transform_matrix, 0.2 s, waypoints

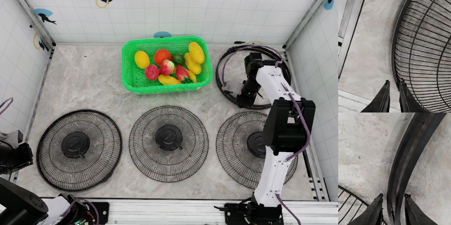R 432 -312 20, -2 0 -100, 91 -42 -2, 23. L 158 485 82, 6 2 -100, 45 -89 1, 11. Camera -1 -5 857, 42 0 -91, 1 -100 0
right matrix: 0.417 0.909 -0.020 0.432 0.909 -0.417 0.001 -0.312 -0.008 -0.019 -1.000 0.020; gripper: 0.023
left matrix: 0.893 0.447 0.057 0.158 0.447 -0.894 0.016 0.485 0.058 0.011 -0.998 0.082; gripper: 0.011

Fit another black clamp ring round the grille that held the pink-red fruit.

right matrix: 0.417 0.909 -0.011 0.433 0.909 -0.417 0.001 -0.312 -0.003 -0.011 -1.000 0.025; gripper: 0.024
left gripper: 0.012
